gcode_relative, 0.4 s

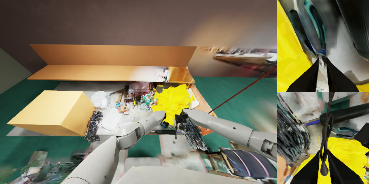R 463 -355 116, 0 0 -100, 26 96 0, 23. L 492 -175 16, 0 0 -100, -79 61 0, 21. Base. Camera 159 59 943, 66 0 -75, 0 -100 0

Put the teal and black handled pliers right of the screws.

T1 G91 G1 X1.6 Y3.5 Z1.4 A-0.2 B-0.1 C-5.2 S8.8
T2 G91 G1 X-10.0 Y0.9 Z31.8 A-0.6 B1.0 C-1.4 S0.0
M100 (base) 0.0 0.0 -0.1
